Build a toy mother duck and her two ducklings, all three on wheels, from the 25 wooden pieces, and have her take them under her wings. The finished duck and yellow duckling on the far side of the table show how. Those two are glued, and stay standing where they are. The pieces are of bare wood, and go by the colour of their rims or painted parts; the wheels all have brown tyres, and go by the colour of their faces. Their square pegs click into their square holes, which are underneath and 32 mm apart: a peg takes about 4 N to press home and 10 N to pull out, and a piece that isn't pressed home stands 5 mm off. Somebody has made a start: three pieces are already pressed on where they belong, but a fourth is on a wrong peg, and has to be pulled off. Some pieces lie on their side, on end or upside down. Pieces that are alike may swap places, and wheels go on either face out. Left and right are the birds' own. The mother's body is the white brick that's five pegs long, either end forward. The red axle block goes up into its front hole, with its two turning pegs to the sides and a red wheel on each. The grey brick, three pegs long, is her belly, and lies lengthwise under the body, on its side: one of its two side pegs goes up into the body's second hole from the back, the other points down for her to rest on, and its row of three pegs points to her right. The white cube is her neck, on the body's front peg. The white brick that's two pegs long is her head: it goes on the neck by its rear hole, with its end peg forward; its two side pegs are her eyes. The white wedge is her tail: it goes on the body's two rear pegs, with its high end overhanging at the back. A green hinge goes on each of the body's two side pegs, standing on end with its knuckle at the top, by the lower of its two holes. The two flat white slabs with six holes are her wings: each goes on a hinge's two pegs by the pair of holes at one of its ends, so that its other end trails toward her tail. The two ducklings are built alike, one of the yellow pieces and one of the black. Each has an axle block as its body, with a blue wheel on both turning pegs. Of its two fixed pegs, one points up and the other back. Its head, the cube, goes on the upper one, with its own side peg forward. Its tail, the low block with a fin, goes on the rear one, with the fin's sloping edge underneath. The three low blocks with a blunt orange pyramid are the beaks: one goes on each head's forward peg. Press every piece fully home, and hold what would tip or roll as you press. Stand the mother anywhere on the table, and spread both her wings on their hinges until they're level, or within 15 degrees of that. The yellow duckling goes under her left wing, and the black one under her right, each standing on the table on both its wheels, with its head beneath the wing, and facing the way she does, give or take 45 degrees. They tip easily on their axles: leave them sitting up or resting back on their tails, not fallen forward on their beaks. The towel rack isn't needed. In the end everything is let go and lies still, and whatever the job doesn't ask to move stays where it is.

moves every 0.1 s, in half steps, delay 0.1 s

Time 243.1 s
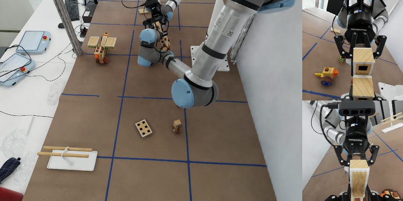C555 R513695524516546413408539504031 L513697519527555579592461495032

R500500494
R500500494
hold
hold
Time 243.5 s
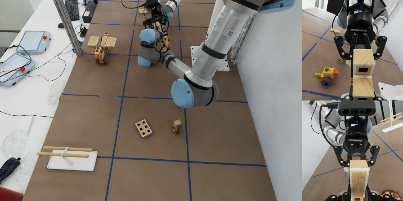C555 R513695523516546413408539504031 L513697519527555579592461495032

hold
R500500498500500500514
R500500500500500500514
R500500500500500500514
R500498500500500500514
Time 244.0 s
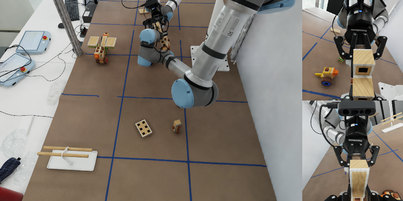C555 R513695523516546413408539504033 L513697519527555579592461495032

R500496504500500500510
R498496510
R495486528
R492478546
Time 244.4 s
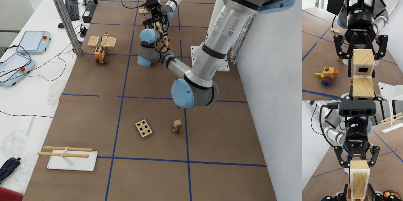C555 R513695523516546413408539504045 L513697519527555579592461495032

R488470581504504498500
R487466607506508496500
R493480643512522489532 L498494506502504506490
R498496670517534481532 L496488510505506512490
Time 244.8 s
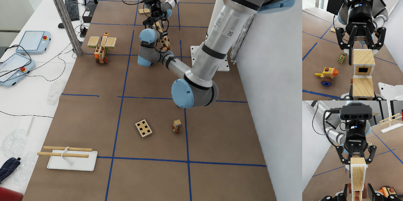C555 R512692531515547413409540506045 L513697519527555579592462495032

R505516692523548475532 L493476526509518530490
R510530704527558471531 L488466541514526545490
R514540712529564469517 L483460557519538567490
R516546715530566466500 L477456569524546581490
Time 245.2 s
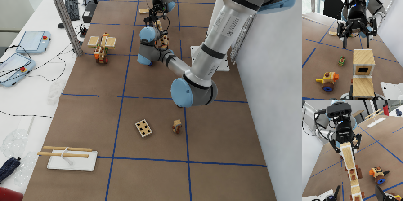C555 R513693552505553416415547525076 L513694522526555580595472488032

R519550717530568464500 L476464579525550593490
R519550717532568464500 L476472585525554597490
R521552717532570464500 L476490587525556601490
R521552717532570464500 L476502589523558603490
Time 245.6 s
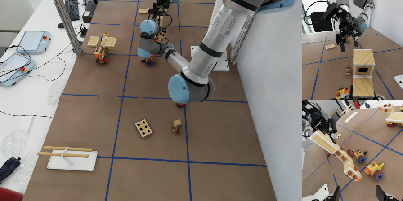C555 R515700578491564424433553552077 L510690531522555580594509468032

R521552719532570464500 L474524589523558603490
R521552719532570464500 L474538589521558603490
R523552719532570464500 L474554589519558603490
R523552719532570464500 L476568587519556603490
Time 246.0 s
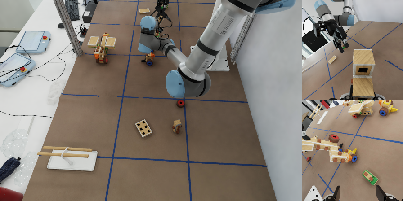C555 R518706604482576437460553575077 L507691541518556581571550450032

R523552719532570464500 L478572579517550593490
R525554719532570464500 L481572571514546581490
R525554719532570464500 L487560555509534564490
R525554719532570464500 L490548541506526548490
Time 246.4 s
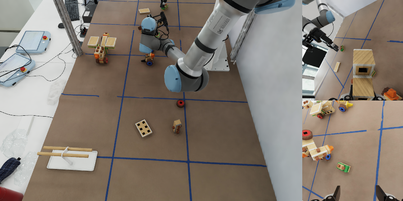C555 R520713630478586454492545589077 L504699551513556582534575443032

R527552719532570464500 L495532526503516530490
R527552719532570464500 L497520514503510518490
R529554721532570464500 L498512508500506508490
R529554721532570464500 L500508504
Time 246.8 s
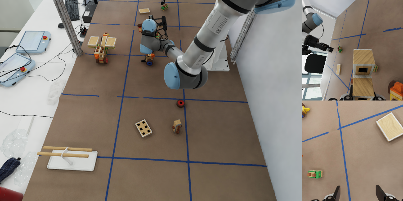C555 R523719655481594473524531592077 L503704555511556582517580442032

R531556717530568464500 L500504502
R530558711530566464500
R527560689527560469500
R524564667523554473500
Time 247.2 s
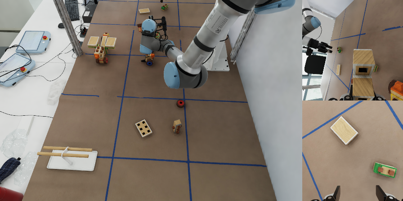C555 R526726681490599490552514584077 L503705555511557582516580442032

R518562621517540481500
R512560584511528487500
R506550550508516492500
R503538528504508496500
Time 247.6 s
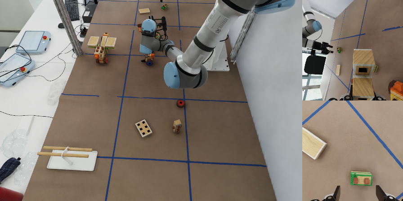C555 R528734697498600499567502574077 L503705555512557582516580442032

R503526514
R502516506
R500508504
R500504502
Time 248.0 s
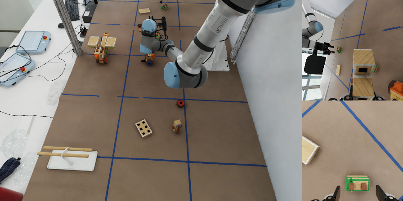C555 R528737700499600500569500572077 L503705555512557582516580442032

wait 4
R506508496
R510514494
R510522492502500498500
R512528493
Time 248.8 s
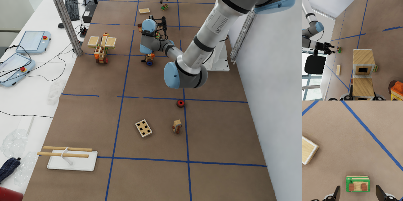C555 R529739699499600500569500572077 L503704555511557582516580442032

R508540498
R504548498
R502556498
R502560500
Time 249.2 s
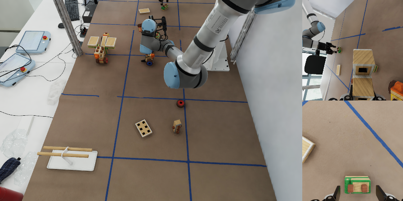C555 R530743699500600501569499572077 L503705555511557582516580442032

R502556500
R500550500
R500540500
R500532500
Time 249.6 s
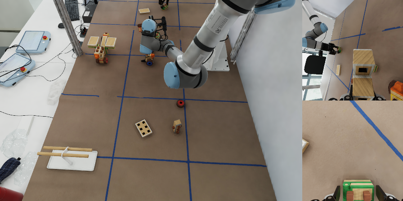C555 R530750699500600501569499572077 L503705555511557582516580442032

R500522500
R500514500
R500508500
R500504500
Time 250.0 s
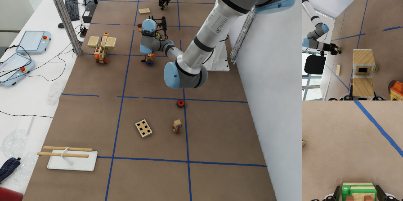C555 R530753699500600501569499572077 L503705555511557582516580442032

R500502498500500500460
R500500498500500500460
R500498500500500500460
hold
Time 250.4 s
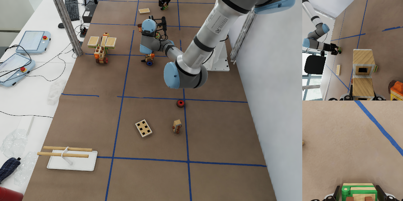C555 R530753699500600501569499572064 L503705555511557582516580442032

R500498500500500500460
R500496500500500500460
R500496500500500500460
hold
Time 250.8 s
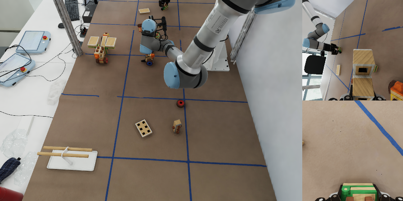C555 R530753699500600501569499572064 L503705555511557582516580442032

hold
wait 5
R500496500 L504504498498500502490
R500490500 L508508496498500504490
R500468498500498500490 L517514489494502508490
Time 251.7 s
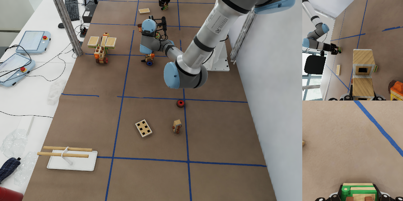C555 R530753699500600501569499572064 L503705555511557581516580442032

R500448496 L525520487490504510490
R493424470498480506490 L527520487490504510490
R487404443497462512490 L525518489490504508490
R477400397495434524490 L518514493494504506490
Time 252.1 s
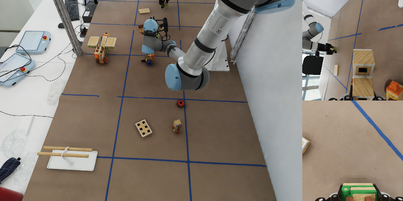C555 R530747698500600501567500574064 L505707554510560580512579439032

R467402359494410532490 L512508495
R462412330492392538490 L508504498
R457422310490380543490 L506502500
R456428300490374545490 L504502500
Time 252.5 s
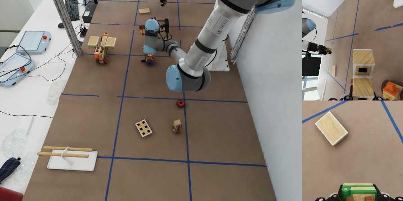C555 R525734680487599495533509594064 L506708553510562578510578438032

R456432294490370545490 L504500502
R456434290490368547490
R456436286490368547490
R456436286488368547490
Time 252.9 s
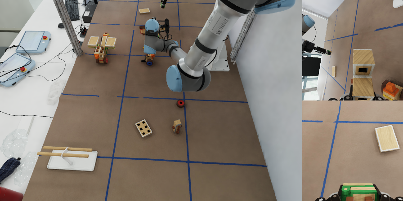C555 R520727656475595480477514596064 L506708553510562578509578438032

R456436286488368547490
R458436286488368547490
R460436286488368547490
R460438290490368547490
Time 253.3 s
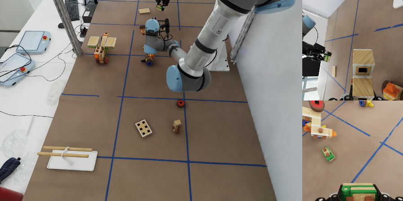C555 R515719631474589461428509568064 L507708553510562578509578438032

R458436292490368547490
R458436292488368549490
R458436292488368547490
R460438294488370547490
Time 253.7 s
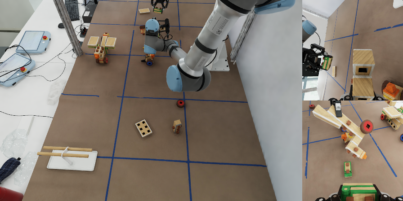C555 R510713609482583447404496526064 L507708553510562578509578438032

R460442298488374545490
R465450313490386541490
R470460327492396536490
R477478353493416530490
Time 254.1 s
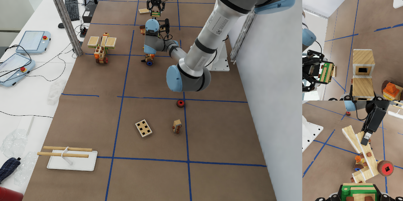C555 R505705582500578438407477470064 L507708553510562578509578438032

R482492373493434524490
R489506404495456516490
R497518428496472510490
R502520452498484504490
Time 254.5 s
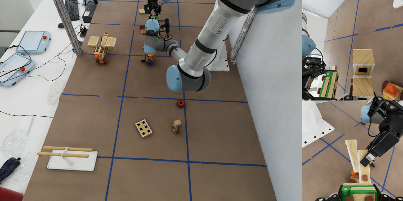C555 R503704569508577437420468450064 L507708553510562578509578438032

R502520468500492502490
R503514480
R501510488
R502506492
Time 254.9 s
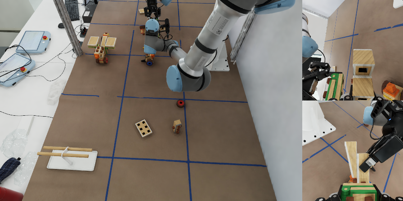C555 R503706565510577437423467446064 L507708553510562578509578438032

R502504494
R502502496
R502502496
R500502496
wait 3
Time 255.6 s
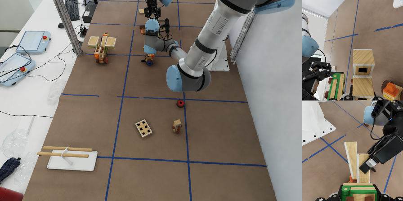C555 R504707564510577438423467446064 L507708553510562578509578438032

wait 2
R500500500
R500502498
R500504498
R500506496498500502490
R500506496
R500506496
R500506496
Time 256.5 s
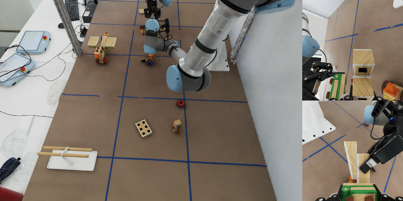C555 R503708564510577437423466446064 L507708553510562578509578438032

R500506496
R500506496
R500504496500498500490
R502504496
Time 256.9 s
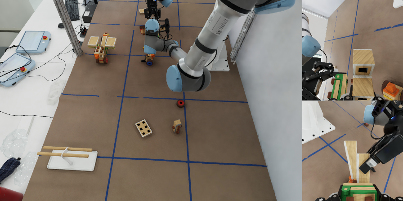C555 R503708563510577437423465446064 L507708553510562578509578438032

R502504496
R502506496
R502506496
R502506496
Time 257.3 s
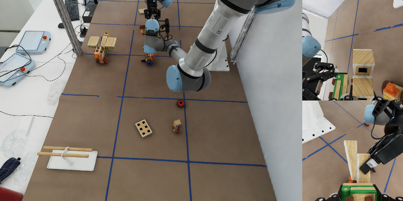C555 R503709563510577437424465445064 L507708553510562578509578438032

R502506496
R502506496
R502506496
R502506496
